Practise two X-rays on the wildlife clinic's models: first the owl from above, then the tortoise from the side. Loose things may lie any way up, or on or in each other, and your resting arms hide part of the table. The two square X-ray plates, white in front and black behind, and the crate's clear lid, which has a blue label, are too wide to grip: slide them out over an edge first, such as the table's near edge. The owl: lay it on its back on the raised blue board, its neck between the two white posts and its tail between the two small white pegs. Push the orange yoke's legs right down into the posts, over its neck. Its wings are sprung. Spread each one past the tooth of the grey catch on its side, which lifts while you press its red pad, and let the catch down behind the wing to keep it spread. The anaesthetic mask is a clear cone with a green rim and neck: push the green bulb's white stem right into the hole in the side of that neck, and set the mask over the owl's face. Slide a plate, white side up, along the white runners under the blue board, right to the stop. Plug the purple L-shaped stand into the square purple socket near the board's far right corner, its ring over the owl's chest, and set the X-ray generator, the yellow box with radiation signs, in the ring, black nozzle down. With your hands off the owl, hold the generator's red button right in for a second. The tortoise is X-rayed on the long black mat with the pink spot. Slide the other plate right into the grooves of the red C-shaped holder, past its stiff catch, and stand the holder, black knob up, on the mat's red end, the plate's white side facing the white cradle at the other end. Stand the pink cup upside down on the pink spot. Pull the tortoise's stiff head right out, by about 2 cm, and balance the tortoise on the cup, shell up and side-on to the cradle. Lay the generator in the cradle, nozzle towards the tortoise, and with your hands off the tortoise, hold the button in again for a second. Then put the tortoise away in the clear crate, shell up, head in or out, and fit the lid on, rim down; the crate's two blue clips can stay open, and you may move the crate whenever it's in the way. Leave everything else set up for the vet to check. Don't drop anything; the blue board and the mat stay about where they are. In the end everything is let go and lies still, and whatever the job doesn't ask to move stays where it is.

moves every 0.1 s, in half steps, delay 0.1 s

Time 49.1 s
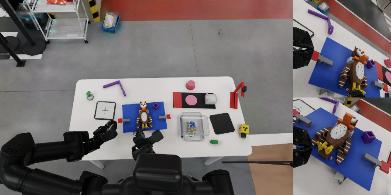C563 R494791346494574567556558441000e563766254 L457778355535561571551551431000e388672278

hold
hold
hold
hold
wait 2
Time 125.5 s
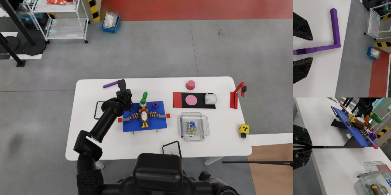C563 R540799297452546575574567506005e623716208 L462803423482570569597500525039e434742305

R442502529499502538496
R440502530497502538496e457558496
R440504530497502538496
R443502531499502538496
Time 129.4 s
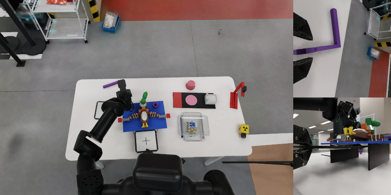C563 R502801318433503574500600496005e596752218 L462803423482570569597500525039e434742305

R501506516
R501506516
R501506512
R503506506
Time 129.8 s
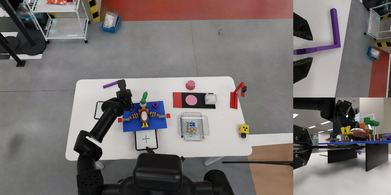C563 R502801322433503574500600496005e596753220 L462803423482570569597500525039e434742305

R502506502
R502506500
R502506500
R502506500
R502506500
R502504500
R502504500
R502504500
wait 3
R498502522498500500508
R496502545
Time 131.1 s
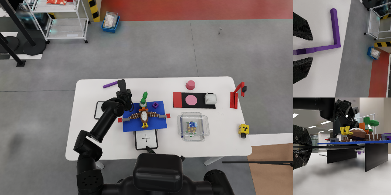C563 R502802323433503574500600496005e595753221 L462803423482570569597500525039e434742305

R497500560
R495494561502500502508
R493494561
R493494555
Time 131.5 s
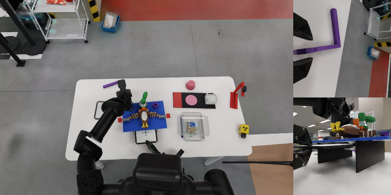C563 R502803333433504574501600495006e594757227 L462803423482570569597500525039e434742305

R495494539
R497494528
R494494527
R494494527
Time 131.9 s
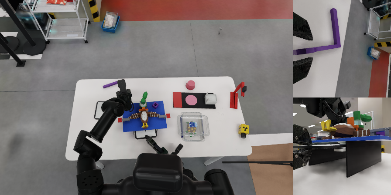C563 R501802341433504574501600495006e592759232 L462803423482570569597500525039e434742305

R496496522
R495496516
R497496510
R497496510
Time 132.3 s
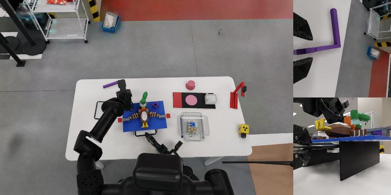C563 R501802345433504574501600495006e591761235 L462803423482570569597500525039e434742305

R497496510e507502515
R497496512e508502517
R497496512
R499496508
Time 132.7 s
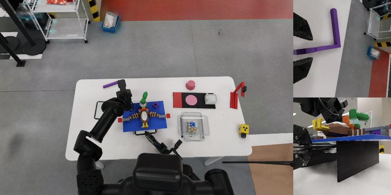C563 R500802347433504574500600495006e592761237 L462803423482570569597500525039e434742305

R501496506
R500496504
R500496504
R500496504
R500496504
R500496502
R500496502
R500496502
R500496502
R500496502
R500496502
R500496502
R500496502502500500514 L497516512
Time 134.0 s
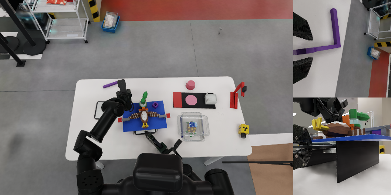C563 R500802347433504574500600495006e592761238 L462803423482570569597500525039e435742305

R500496502502500500511 L494534523
R500496502500500500508 L490544525
R500496500 L490544527
R498496500 L492534525
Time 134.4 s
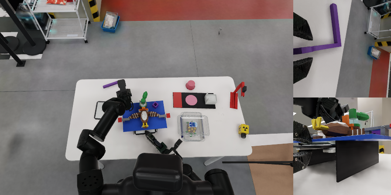C563 R500803348433504574501600495016e592761238 L461810427482569570597500525039e439740307

L492524521
R502498482 L493512513
R503498464 L494504505
R503504445 L498500500502500500462
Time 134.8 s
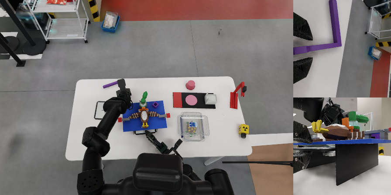C563 R501801347433503574500600496016e592761237 L460814430482570569597500525039e444738310

R503502442 L500500500502500500462
R512476453 L500502498500500500471
R523454466496498496500 L498504498500500500489
R524448480 L498502498500500500489
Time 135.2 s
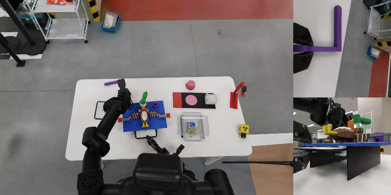C563 R504800338433506574502600494017e597757230 L460813431482569570597500525012e444738310

R532448495495496494500 L498502498500500500489e492492505
R549460508489496489500 Le490492505
R564458516491496485500
R564460518491498485500
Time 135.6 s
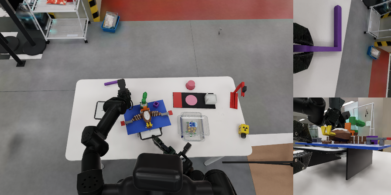C563 R513794338433517573510599486018e607751228 L460813431482569570597500525012e443738311

R564460518489496485500
R558462517491496485500
R535468513497496490500
R525474508497498494500
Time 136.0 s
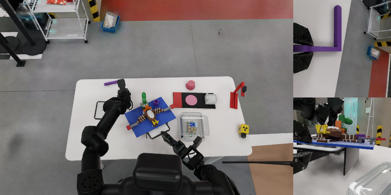C563 R526789342435531570521595478018e618743230 L460813431482569570597500525012e443738311

R525478506493498493500
R527476510495498492500
R521476510499498494500
R517482507500498496500
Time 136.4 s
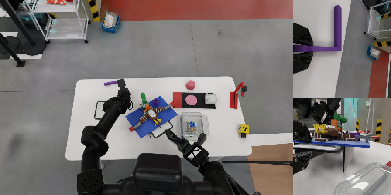C563 R532787343437538568527592473018e623739232 L460813431482569570597500525012e443737311

R512484503498498498500
R508484503
R506484503500498498500
R508484503500498496500
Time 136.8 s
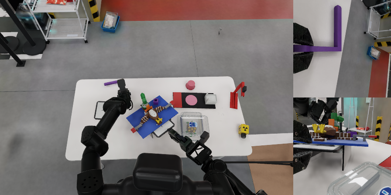C563 R535786344438541566529591471018e626736234 L460813431482569570597500525012e443737311

R509484505
R504486504 Le494492505
R498488502 Le494492505
R494490501
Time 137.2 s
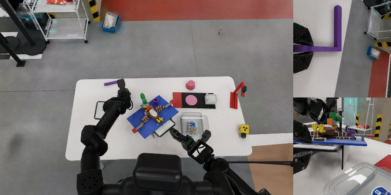C563 R537785345438543566531590470018e627735234 L460813431482569570597499525012e442737311

R494490501
R494490501
R494490501
R494490501
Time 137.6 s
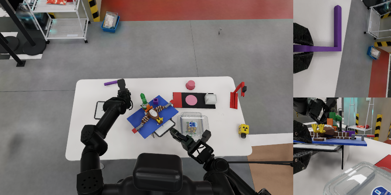C563 R537785345438543566531590470018e627735234 L460813431482569570597500525012e442737311

R496492500
R498496498
R498498498
hold
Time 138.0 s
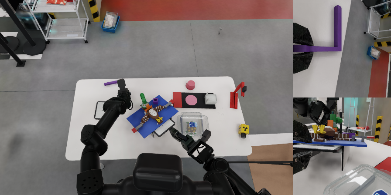C563 R537784345438542566530591471018e627735234 L460813431482569570597500525012e442736311

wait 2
R494506499
R490510497502502502500
R488514497
R490516497502504504500
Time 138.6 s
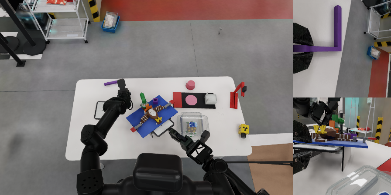C563 R535784344437541566530591472018e626736234 L460813431482569570597500525012e442736311

R490516497503504506500
R490516497503504506500
R491516495504504504500
R492514497504504504500
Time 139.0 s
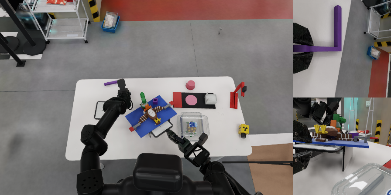C563 R532787343437537568527593474018e623739232 L460813431482569570597500525012e442736311

R491516495502504504500
R491516495502504504500
R494512497
R494512497500504504500
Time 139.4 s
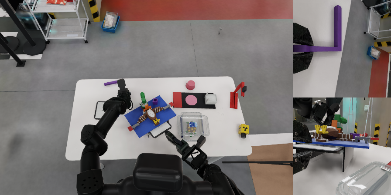C563 R531789342437534570525594477018e621740230 L460813431482569570597500525012e442736311

R492512499502504504500
R494512497
R498508500
hold
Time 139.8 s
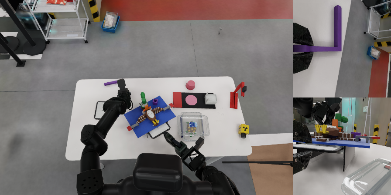C563 R529791341438532571522595477018e618742229 L460813431482569570597500525012e442736311

hold
hold
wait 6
R493502491502500502500
R486504483
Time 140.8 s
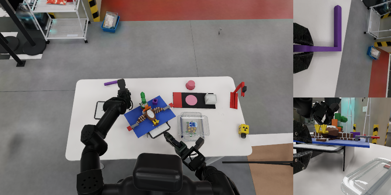C563 R529791341438531572522595478018e618742228 L460813431482569570597500525012e442736311

R480510476500498502500
R477510472500498504500
R478510474
R478512474500498502500
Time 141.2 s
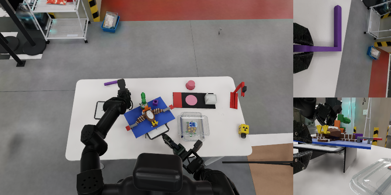C563 R526792338438529573521596480018e616743226 L460813431482569570597500525012e442736311

R476510474502498504500
R478510476
R480520474498498500500
R479526472
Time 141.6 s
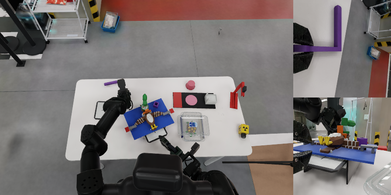C563 R521791335436524573518597484017e613744224 L460813431482569570597500525012e442736311

R478526476496498500500
R474524482
R473524488
R473520490
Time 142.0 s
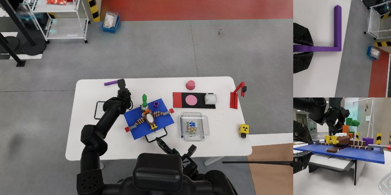C563 R516792333435522573517597485017e610746223 L460813431482569570597500525012e442736311

R473520490
R473520492
R475520492496498498500
R479520494
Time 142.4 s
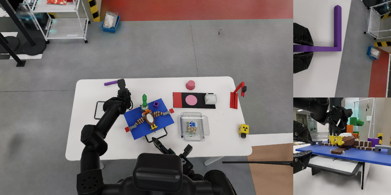C563 R511792333435522573517597485017e607749223 L460813431482569570597500525012e442736311

R483522491496498496500
R489520489496498496500
R489520489494498499500
R487522491494498499500
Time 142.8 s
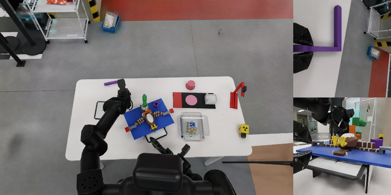C563 R508792334435522573516598486017e604751224 L460813431482569570597500525012e442736311

R485520491496498496500
R487520491496498496500
R493520491494498499500
R497522490494498497500
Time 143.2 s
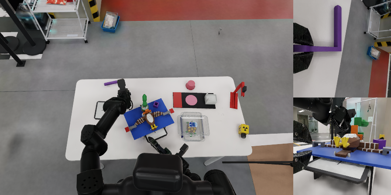C563 R506792334434521572516598486017e603752225 L460813431482569570597500525012e442736311

R499522488496498496500
R499520488
R499520488494498497500
R499520488494498497500
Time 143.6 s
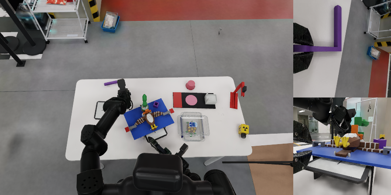C563 R505793334434522572517598486017e603752225 L460813431482569570597500525012e442736311

R499512492
R501510494
R502506496
R500504498e493500493
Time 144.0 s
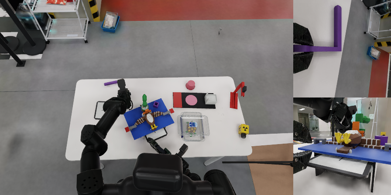C563 R505794333434524571518597484017e603752225 L460813431482569570597500525012e442736311

Re493500493
hold
hold
hold
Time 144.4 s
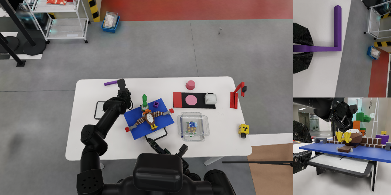C563 R505794333434524571518597484017e603751224 L460813431482569570597500525012e442736311

R523508484507502505505
R543514468513502513505
R555536469513502513500
R556540481513502515500
R543540504513502515500
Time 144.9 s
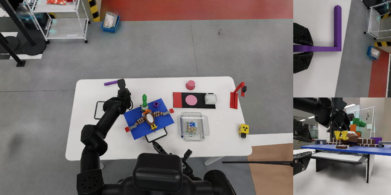C563 R512796329433512574509599492021e605749222 L460813431482569570597500525012e442736311

R530540519513502513500
R511520531509502507500
R495510531
R485498530
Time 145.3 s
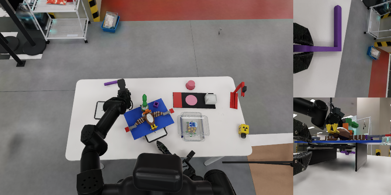C563 R518803332434500575501600500021e603752226 L460813431482569570597500525012e442736311

R484498528
R489498515500500502495
R494498505500500502495
R496498498500500502495
